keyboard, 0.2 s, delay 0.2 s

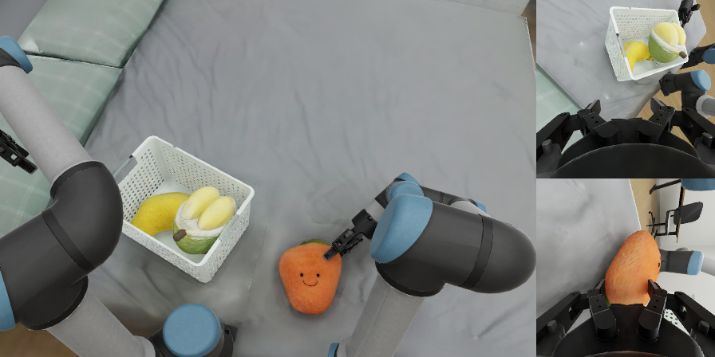R 174 1123 429, -71 47 -52, -38 -88 -28, 65. L -557 835 551, 44 89 -13, 60 -40 -69, 85. Camera 1180, 0 86 52, 100 0 0

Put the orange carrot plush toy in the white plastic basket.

R> r9 x40
